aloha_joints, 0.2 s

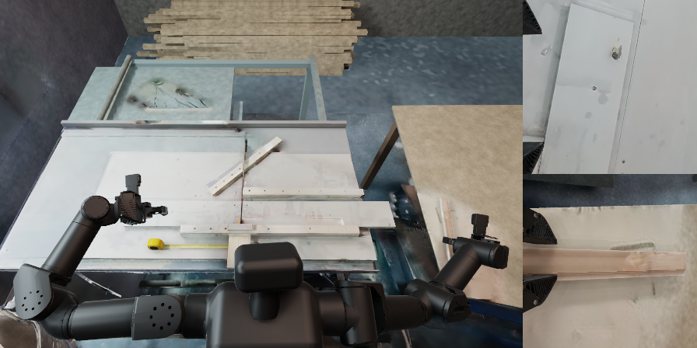R joints -15 -57 -28 -46 7 45 59, 349 -807 20, 49 -10 -87, -20 -98 0, 36. L joints -107 93 -99 -109 146 59 61, 389 446 165, 34 7 -94, 20 -98 0, 108. Camera -108 4 1191, 56 0 -83, 1 -100 0
[-1.860, 1.626, -1.730, -1.908, 2.545, 1.031, 1.068, 1.00, -0.264, -0.999, -0.482, -0.800, 0.118, 0.784, 1.025, 0.34]

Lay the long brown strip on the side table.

[-1.860, 1.626, -1.730, -1.908, 2.545, 1.031, 1.068, 1.00, -0.271, -1.003, -0.478, -0.791, 0.119, 0.780, 1.027, 0.52]
